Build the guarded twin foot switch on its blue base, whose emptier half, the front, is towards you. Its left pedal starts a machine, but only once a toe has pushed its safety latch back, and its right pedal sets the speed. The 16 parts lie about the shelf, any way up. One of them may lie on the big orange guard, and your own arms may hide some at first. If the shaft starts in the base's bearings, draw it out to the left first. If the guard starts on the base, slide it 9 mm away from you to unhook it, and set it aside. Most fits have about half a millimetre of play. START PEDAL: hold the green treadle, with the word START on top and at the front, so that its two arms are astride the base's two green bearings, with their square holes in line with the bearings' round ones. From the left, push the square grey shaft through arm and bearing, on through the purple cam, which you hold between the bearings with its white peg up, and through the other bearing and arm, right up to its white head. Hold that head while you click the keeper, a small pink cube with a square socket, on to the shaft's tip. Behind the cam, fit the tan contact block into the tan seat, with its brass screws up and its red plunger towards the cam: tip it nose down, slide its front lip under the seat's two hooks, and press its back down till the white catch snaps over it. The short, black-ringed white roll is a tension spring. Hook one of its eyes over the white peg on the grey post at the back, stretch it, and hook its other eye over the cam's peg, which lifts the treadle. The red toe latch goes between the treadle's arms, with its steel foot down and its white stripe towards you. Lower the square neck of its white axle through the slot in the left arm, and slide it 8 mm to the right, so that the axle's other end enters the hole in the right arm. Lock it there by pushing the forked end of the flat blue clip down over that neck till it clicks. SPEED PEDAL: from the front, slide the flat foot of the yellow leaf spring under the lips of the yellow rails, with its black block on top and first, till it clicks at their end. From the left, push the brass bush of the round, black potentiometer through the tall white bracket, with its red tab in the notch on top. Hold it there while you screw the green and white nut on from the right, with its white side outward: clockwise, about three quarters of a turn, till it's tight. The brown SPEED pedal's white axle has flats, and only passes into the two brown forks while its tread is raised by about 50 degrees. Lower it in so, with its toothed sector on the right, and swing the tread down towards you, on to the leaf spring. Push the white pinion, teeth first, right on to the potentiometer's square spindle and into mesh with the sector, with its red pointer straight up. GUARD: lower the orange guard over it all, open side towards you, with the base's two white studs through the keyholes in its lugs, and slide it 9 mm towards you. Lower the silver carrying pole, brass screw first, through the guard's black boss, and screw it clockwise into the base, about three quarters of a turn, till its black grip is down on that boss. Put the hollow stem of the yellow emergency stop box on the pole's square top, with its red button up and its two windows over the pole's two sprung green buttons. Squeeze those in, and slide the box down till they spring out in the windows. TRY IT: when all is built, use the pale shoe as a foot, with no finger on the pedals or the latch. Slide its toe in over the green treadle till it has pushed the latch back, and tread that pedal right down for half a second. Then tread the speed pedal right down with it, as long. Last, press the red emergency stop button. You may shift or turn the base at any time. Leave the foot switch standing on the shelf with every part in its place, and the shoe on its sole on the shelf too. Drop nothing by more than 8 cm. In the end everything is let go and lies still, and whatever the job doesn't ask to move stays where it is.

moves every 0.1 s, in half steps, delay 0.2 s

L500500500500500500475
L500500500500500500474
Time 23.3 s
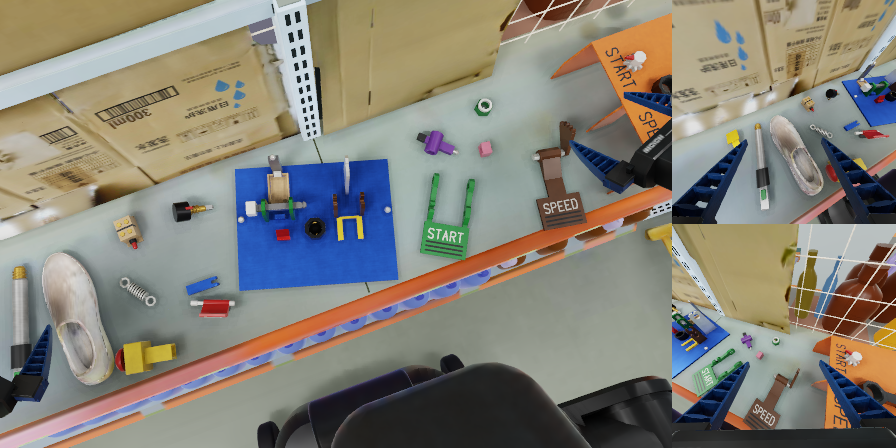C579 R595673321447559561575500566101e636668225 L402677251506560580600499493101e427666150

L500500500500500500460e496470478
L500498500500500500473e496462472
L499506496498500499486
L501504498
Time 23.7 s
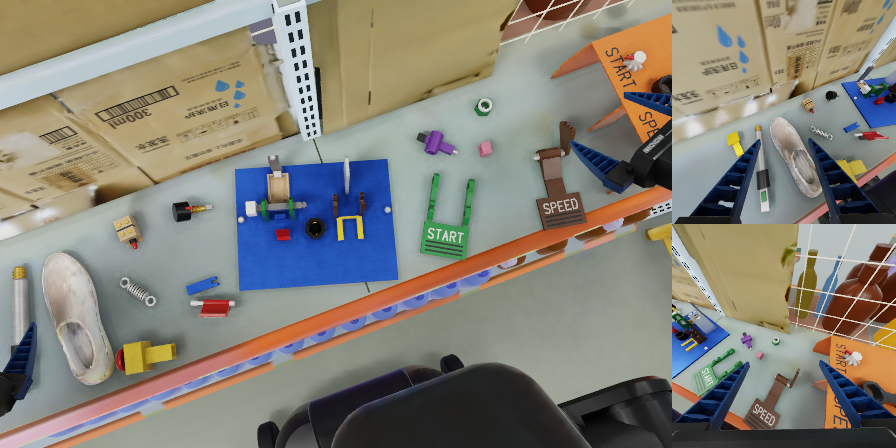C579 R595673321447559561575500566101e636668225 L402676252505559580600500494058e427664148

hold
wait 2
L505502504500502500500e497500503
L521504515499508497500e492502512
L540506532500516494500e483506526
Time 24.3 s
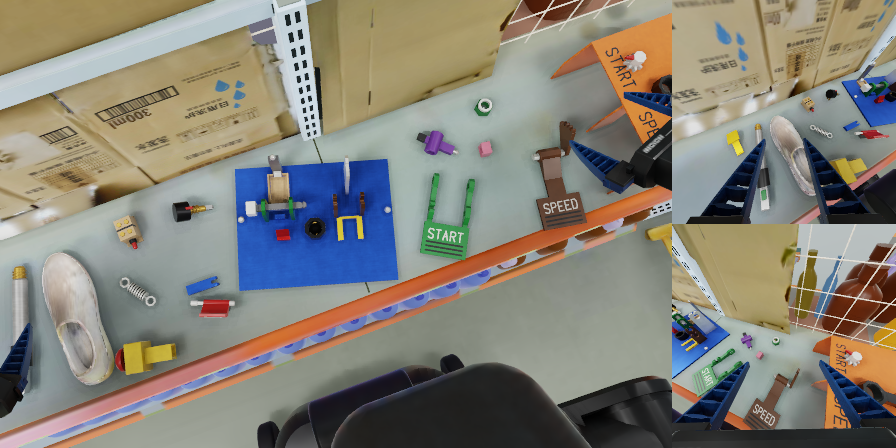C579 R595673321447559561575500566101e636668225 L402677251506560580600499493051e426662147

L561508546503526490500e477510539
L579508556501534490500e473510552
L597506560501540490500e468508563
L609502559501546490500e467504571
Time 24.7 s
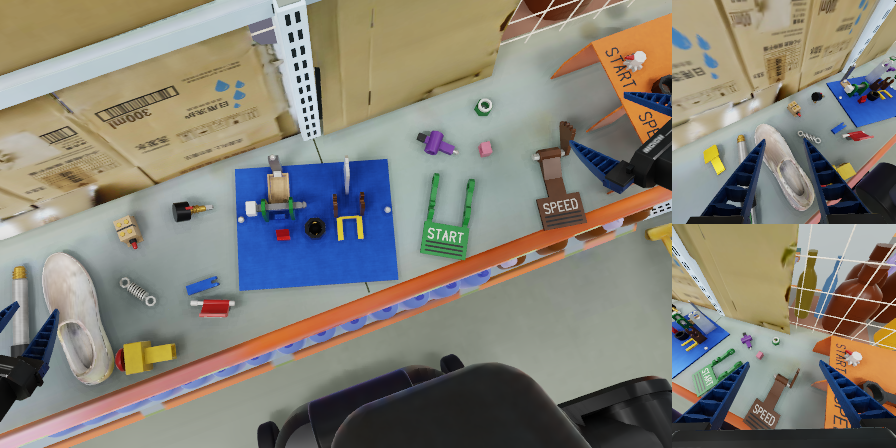C579 R595673321447559561575500566101e636668225 L411678258520559578598494480051e423663152

L617502554499550491500e465500579
L620500546497552495500e467492586
L619498535497552497500e469486587
L615498521496554499500e472478588
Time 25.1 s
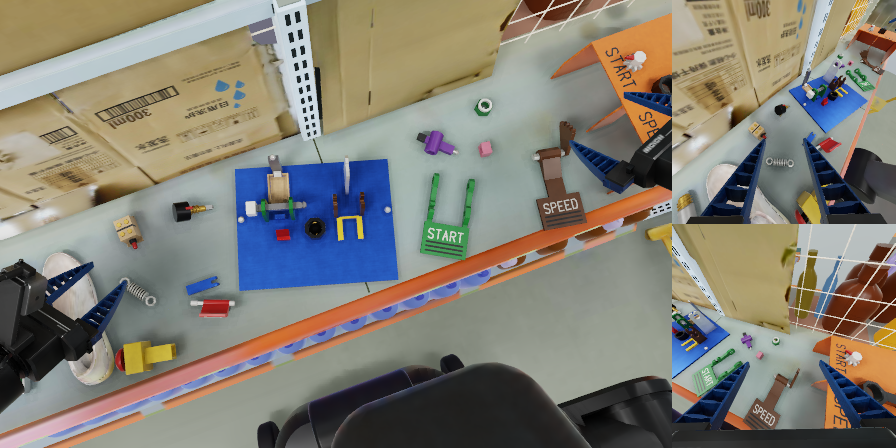C579 R595673321447559561575500566101e636668225 L434680269548557567585488449051e417664167

L606498510495552503500e476470585
L590498501492550504500e479462581
L576498492492546506500e482456576
L560498489493540510500e487454567
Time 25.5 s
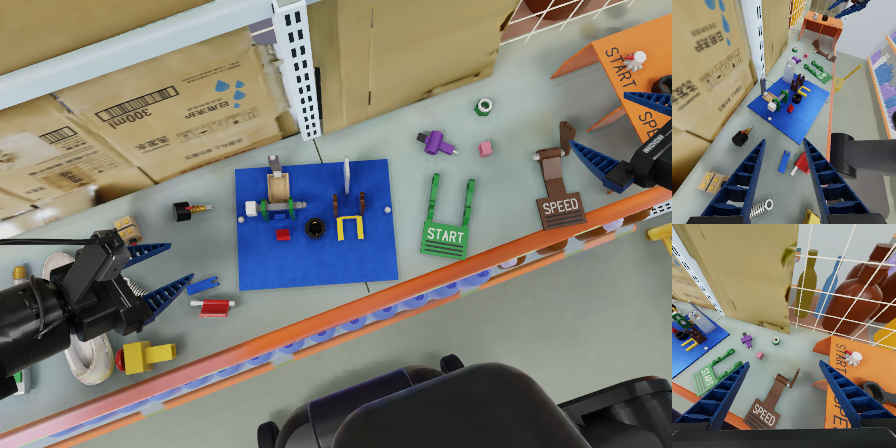C579 R595673321447559561575500566101e636668225 L457680272570558542560484422051e412659183

L545500485493536510500e492454560
L532500485493532510500e494454553
L521500486493526510500e497456543
L512498487493522508500e497460535
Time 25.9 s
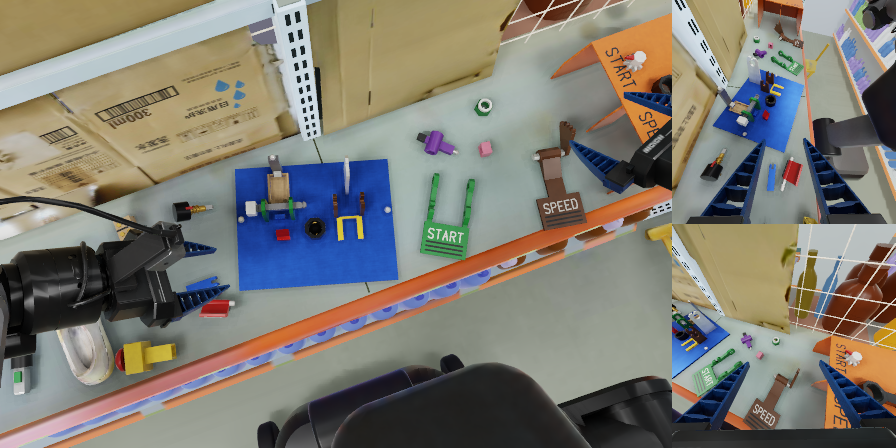C579 R595673321447559561575500566101e636668225 L469680269575564518537482409051e409651196

L505498489496516507500e499466525
L500498492496510507500e499474516
L499498496498506506500e501484511
Le501494504
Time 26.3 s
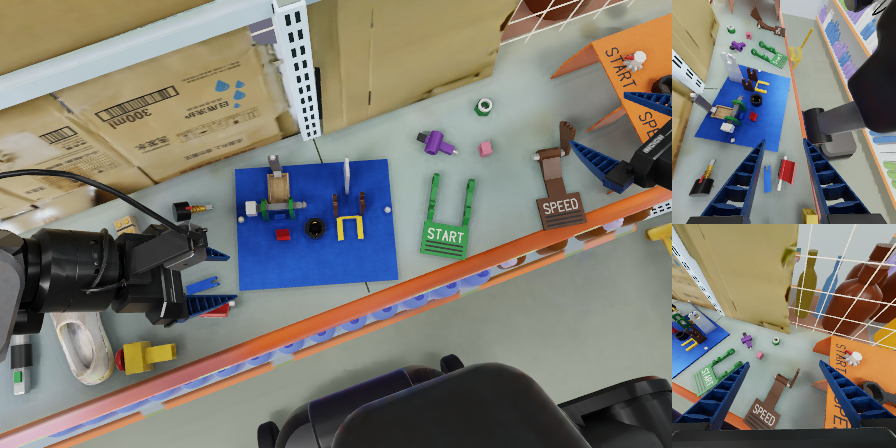C579 R595673321447559561575500566101e636668225 L472680267573568504525479405051e409644203

hold
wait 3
L503500503e502500507
L518506510497504501500e506502521
L540514521495506503500e515502545
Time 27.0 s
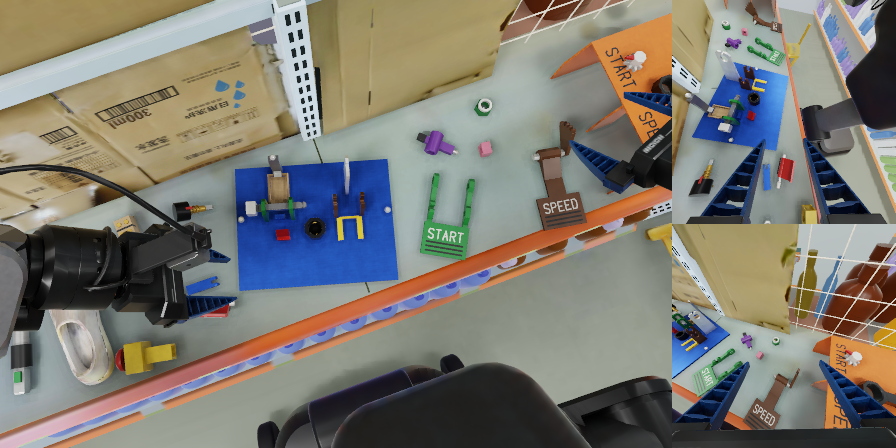C579 R595673321447559561575500566101e636668225 L472680266572569503523479405051e409642205

L558522529494510506500e524498564
L572528531494512513500e534490580
L582536532496516520500e545482592
L585542529496518526500e557470598
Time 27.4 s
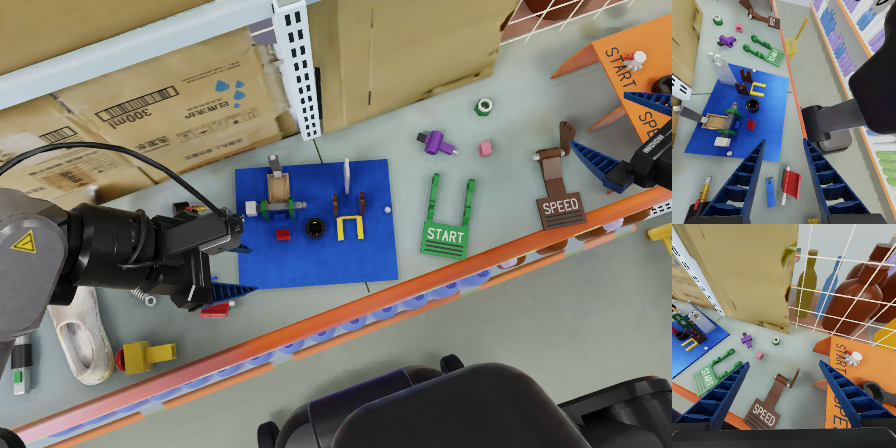C579 R595673321447559561575500566101e636668225 L480684271569572497520477405051e413642214

L580546527497518535500e569458599
L567548527503518543500e581446595
L550548528508518547500e587438584
L528544532512516550500e591434570
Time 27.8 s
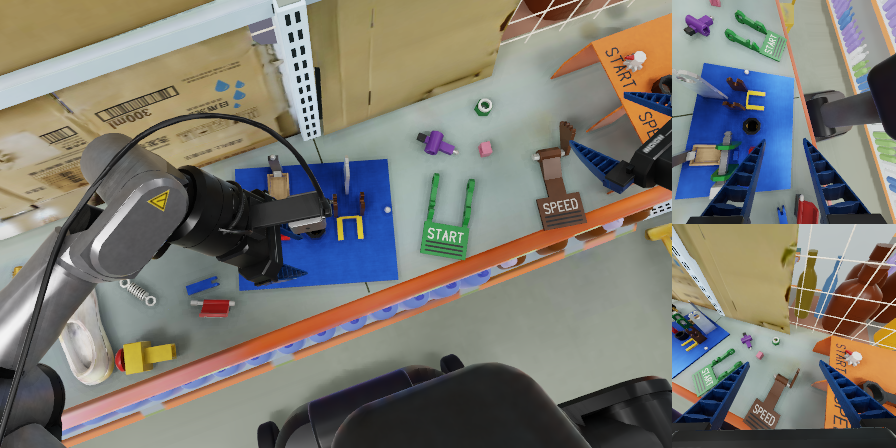C579 R595673321447559561575500566101e636668225 L498694277548587487513479403051e427634235

L508538536514514550500e590434555
L492528539517510547500e584440539
L484516539519508540500e569448526
L484506533516506530500e552460514
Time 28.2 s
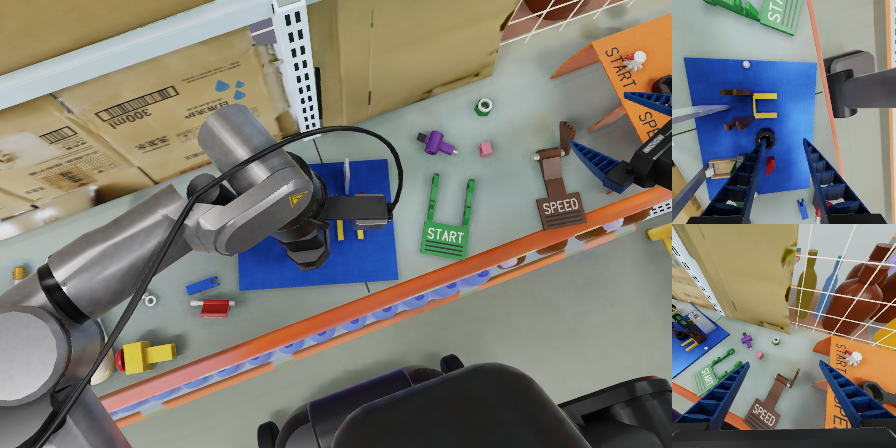C579 R595673321447559561575500566101e636668225 L501702284515599493509491401051e443623247

L489502522509502519500e535476509
L495502511504500508500e516492503
hold
hold
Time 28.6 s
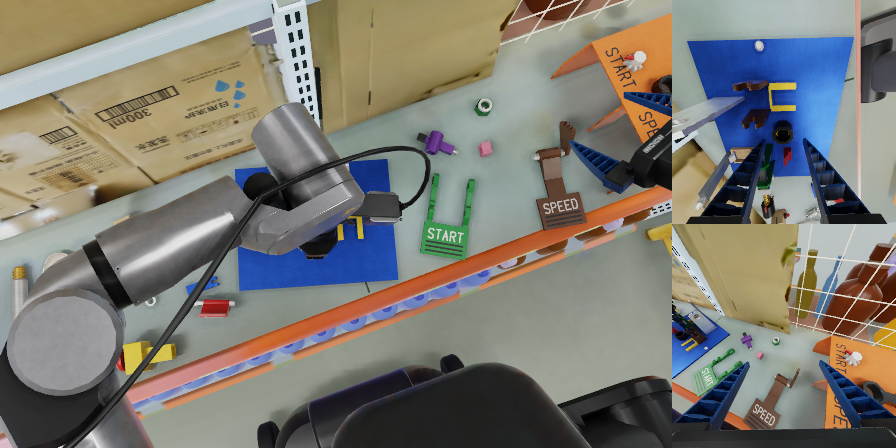C579 R595673321447559561575500566101e636668225 L498703289500600500508500400051e452616250

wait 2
L500504500
L502510501
L502512501
L503514499e508490500
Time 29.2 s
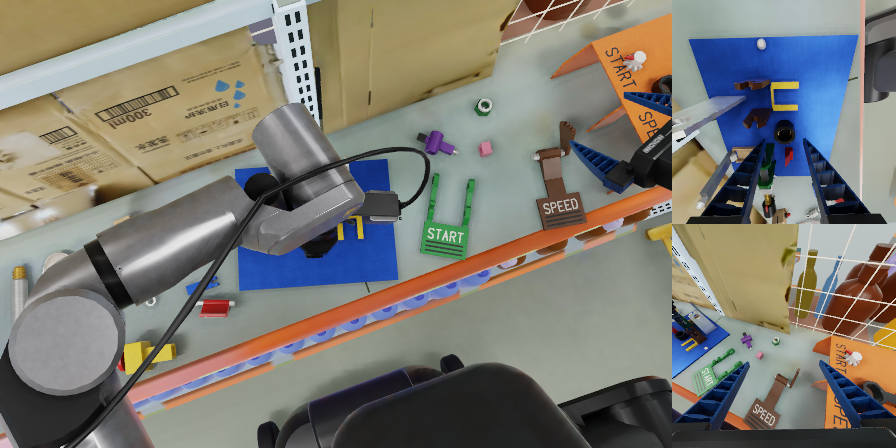C579 R595673321447559561575500566101e636668225 L498703289500600500508500400051e452616250

L501510498e509484499
L500504500
L500506500
L503510499
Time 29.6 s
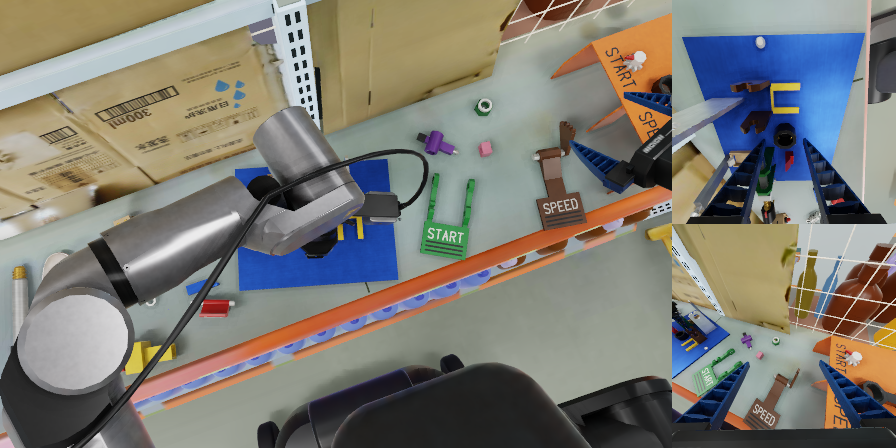C579 R595673321447559561575500566101e636668225 L498706289500600500508500400051e453615250

L503512499
L501512498
L501512498
L501512498e506494500
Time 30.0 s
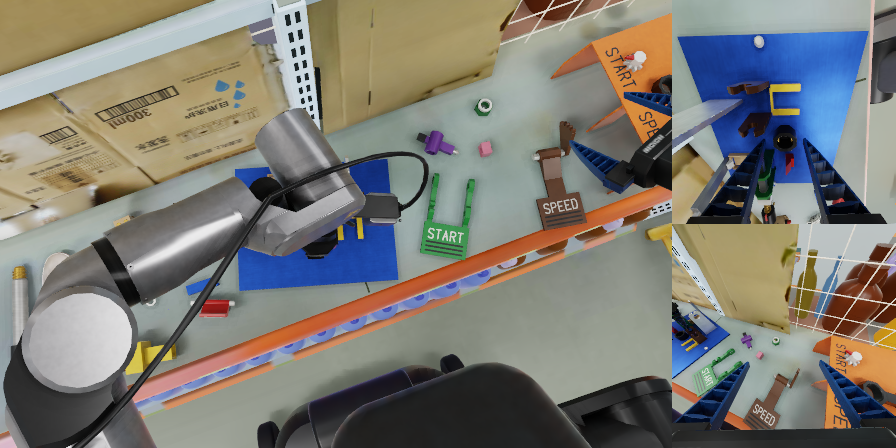C579 R595673321447559561575500566101e636668225 L498707289500600500508500400051e454615250

L501512498e506494500
L500508500
L502506501
L502504501500500500460
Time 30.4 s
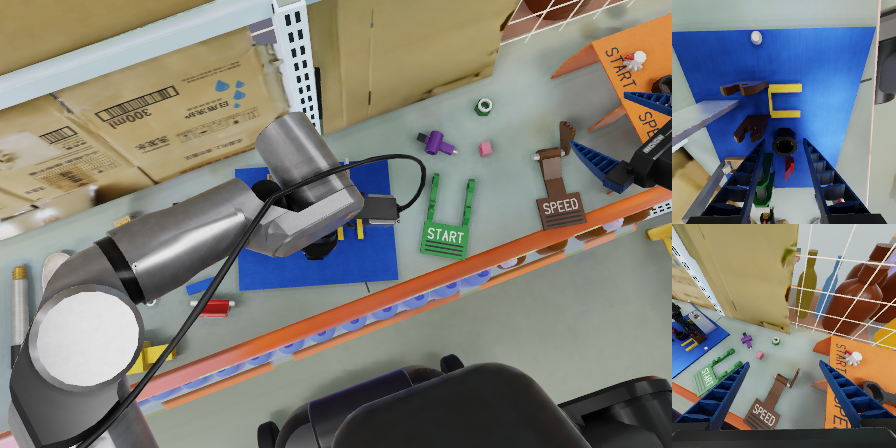C579 R595673321447559561575500566101e636668225 L498709289500600500508500400051e454615250

L501504498500500500460
L501502498500500500463
L500502500500500500469
L500502500500500500469
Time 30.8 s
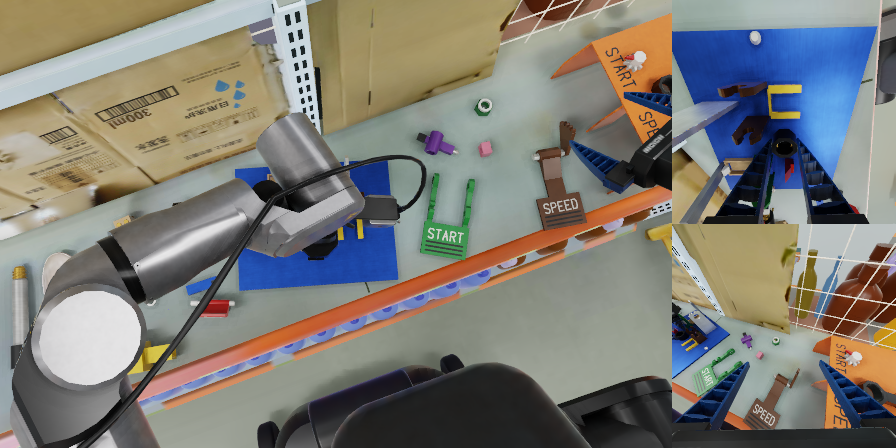C579 R595673321447559561575500566101e636668225 L498709289500600500508500400032e455615250

L500502500500500500469
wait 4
L499502491500494500490
L495500484500486500490
L493500477498484499490
L493500477497488501490
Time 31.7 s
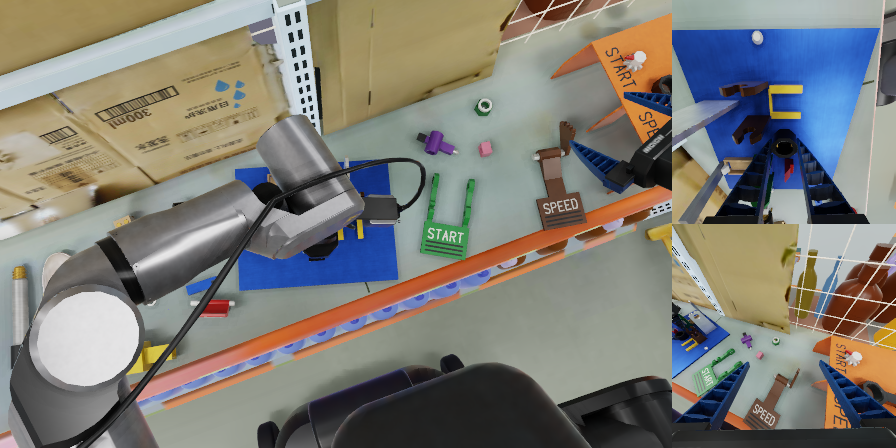C579 R595673321447559561575500566101e636668225 L498709289500600502513502401032e454615250

L494500479497488501490
L494498479497488501490
L494498479498488499490
L493498481498490499490
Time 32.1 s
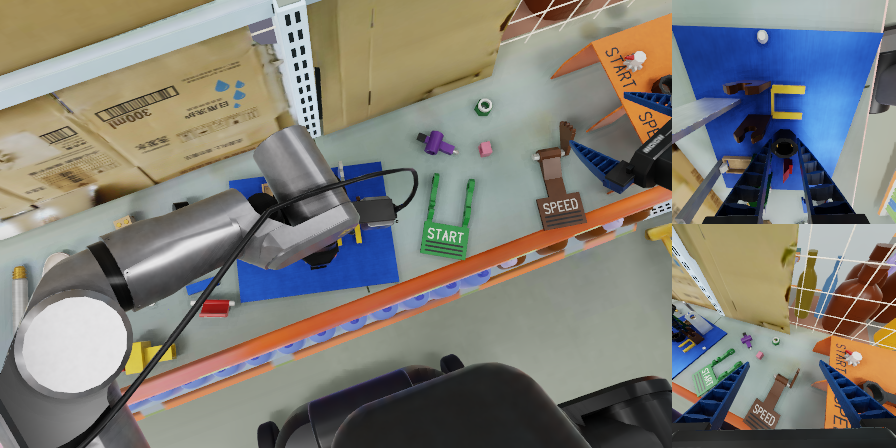C579 R595673321447559561575500566101e636668225 L497709286500600502520502402033e452613249

L495498484497490501490
L494498486497492501490
L496498486497492501490
L496496486497492501490
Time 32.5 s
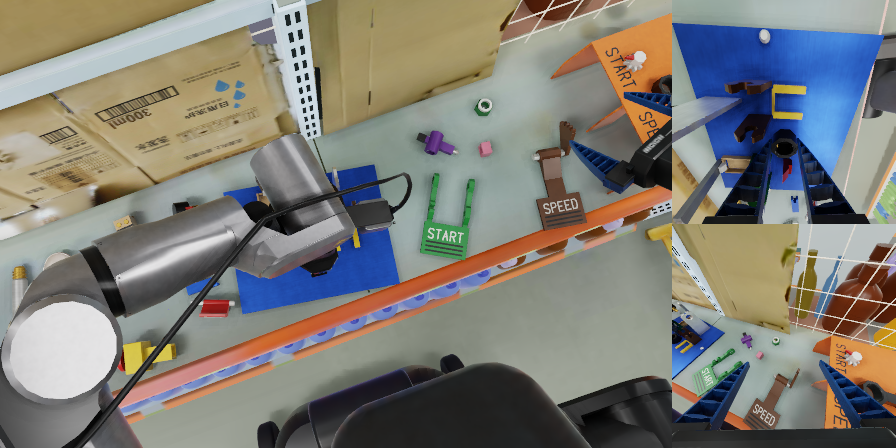C579 R595673321447559561575500566101e636668225 L497709283500600501527501404033e451612248

L496496486498492499490e487506496
L496496486498492499490e485506495
L495496488500492500490
L495496488500492500490
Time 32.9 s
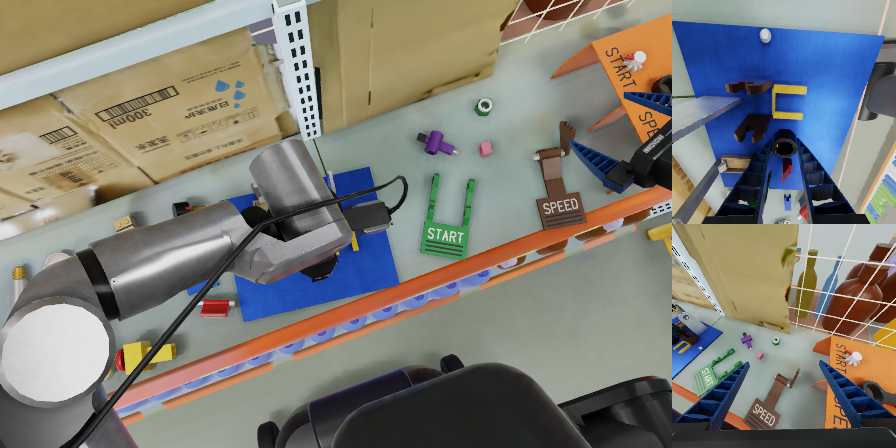C579 R595673321447559561575500566101e636668225 L496709281500600501533501405033e449612247

L497496491498492499490
L497496491497492501490
L497496491497494501490
L498496493
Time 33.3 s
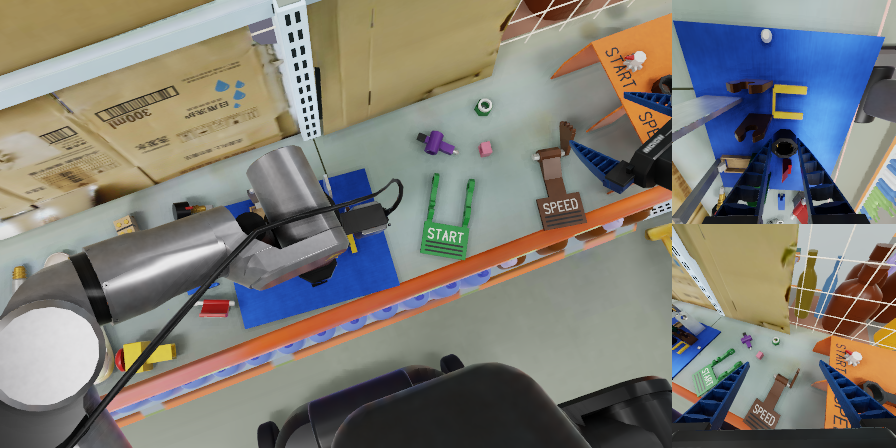C579 R595673321447559561575500566101e636668225 L496709279500600501537501407033e448612247

L497496495
L497498495
L497500495
L497500495
L497500495
L497500495
L497500495
L497500495
L499500496
L499500496
L499500496
L499500496
L499500496
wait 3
L499500502500496500490
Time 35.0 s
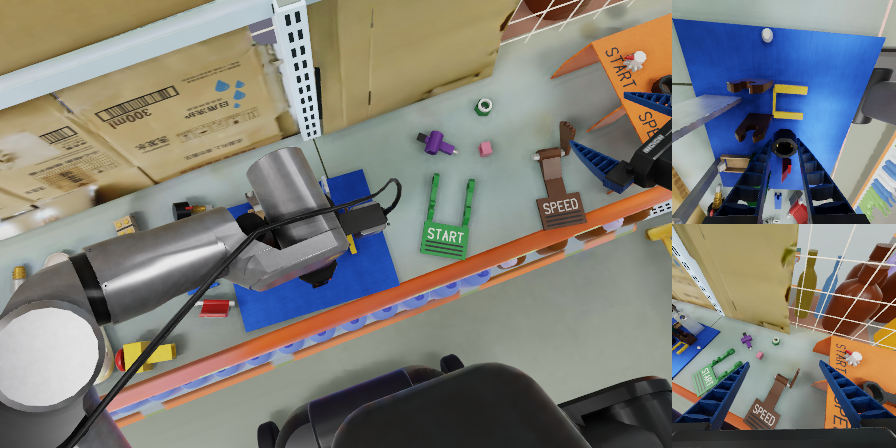C579 R595673321447559561575500566101e636668225 L495709279500600501538500408033e448612247

L501498504500492500490
L501498509500490500490
L503496511500490500490
L503496516503492499490
L505496518503492499490
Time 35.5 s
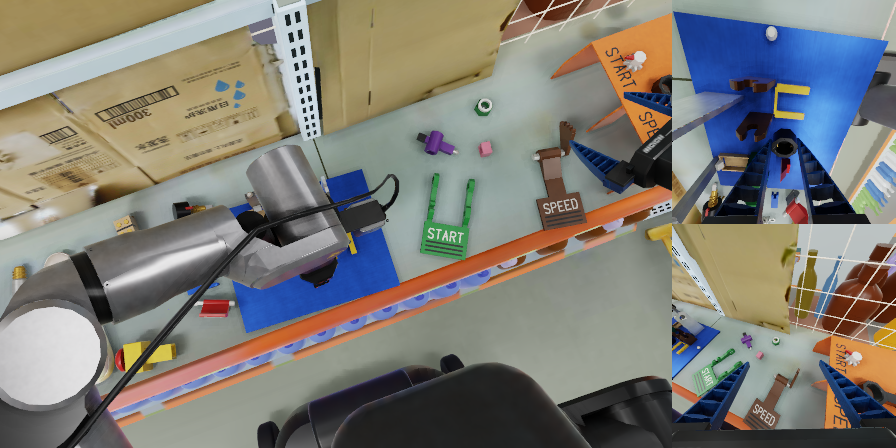C579 R595673321447559561575500566101e636668225 L495709279500600499543499410033e448612247

L503496516504494499490
L503496516
L504498514
L504500514
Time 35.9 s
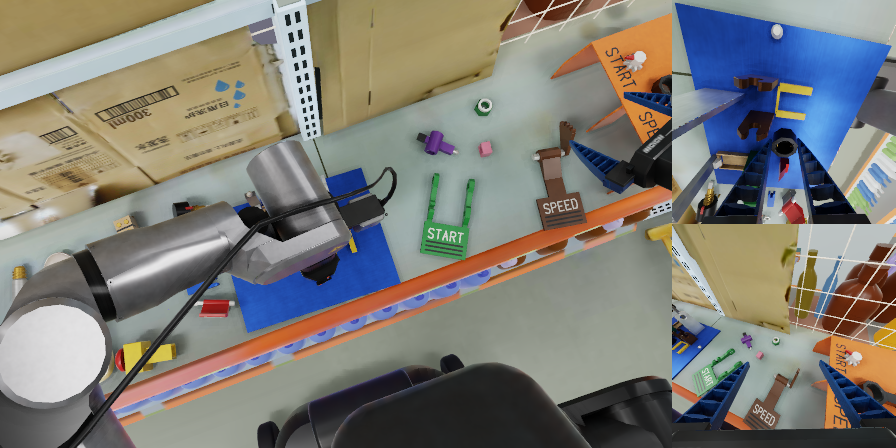C579 R595673321447559561575500566101e636668225 L495709279499600498547499412034e449612247

L504500514
L504500514
L504500514
L504500514
L504500514
L504500514
L504500514
L504500514
L504500514
L504500514
L504500514
L504500514
L504500514
L501500509503500499490
L501500503
L500500500500500500490
L499500502500500500517
L499500502500500500517
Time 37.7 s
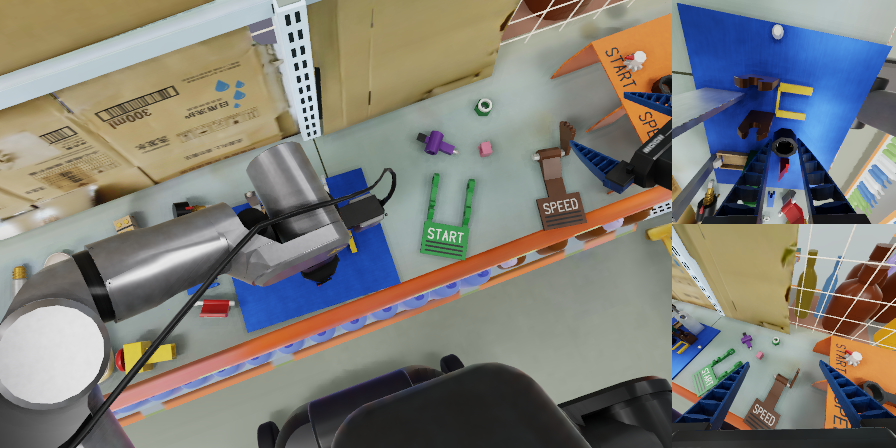C579 R595673321447559561575500566101e636668225 L495709279499600499547499412034e449612247

L501500503500500500515
L503500505
L505500506
L505500506
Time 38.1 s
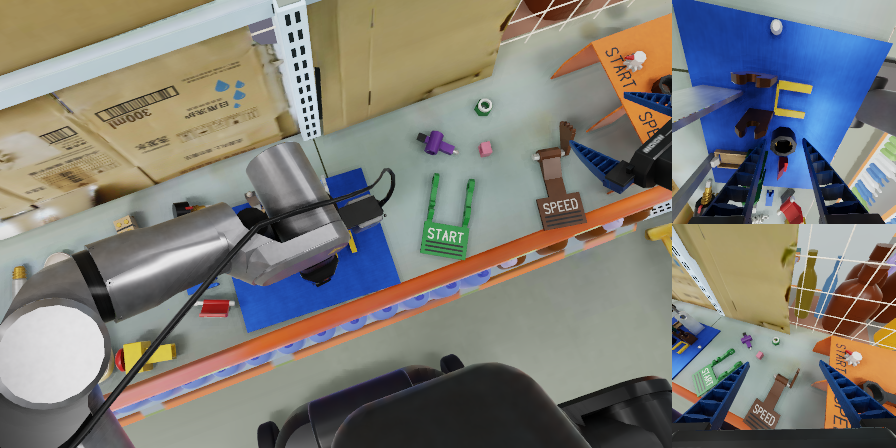C579 R595673321447559561575500566101e636668225 L495709278499600498548499412049e449612247

L504500508
L504486508
L504474508
L503466509
L503468509
L506478508
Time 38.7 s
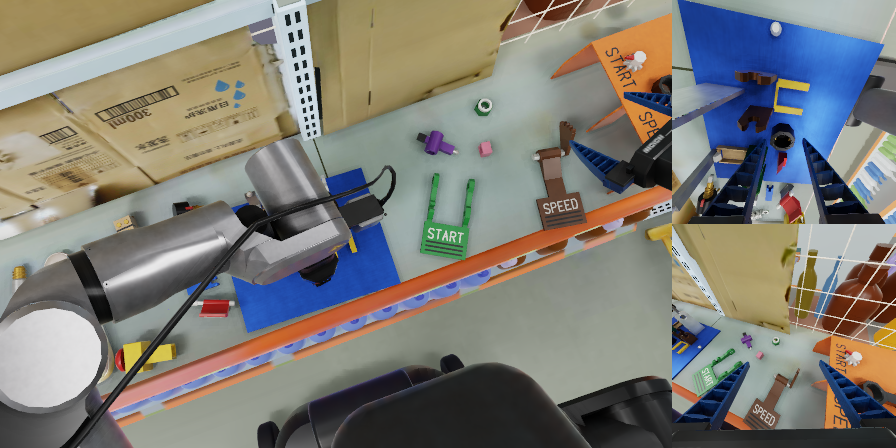C579 R595673321447559561575500566101e636668225 L495706278499600497548498412049e449611247

L506488508
L504496508
L504496508
L504496508
